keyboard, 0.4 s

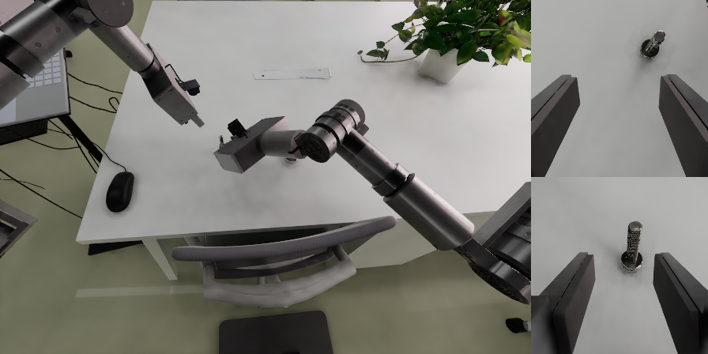R -70 479 397, -54 65 53, 70 1 71, 29. L -151 433 439, 32 93 19, 50 0 -86, 37. Camera 560, 4 85 53, 100 -5 0

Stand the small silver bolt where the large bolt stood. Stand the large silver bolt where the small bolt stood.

R> d11 r14 s8
